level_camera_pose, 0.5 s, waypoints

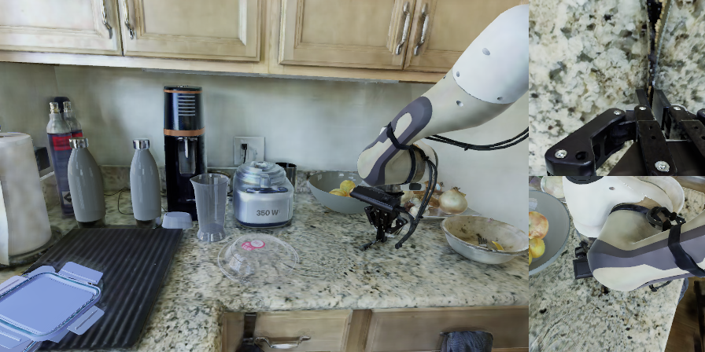R 382 438 759, 7 100 4, -57 1 82, 13. Camera 451, 1 32 95, 100 -4 0
R595609440507600504443501582013

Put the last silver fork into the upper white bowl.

R595610439506600504443501582000
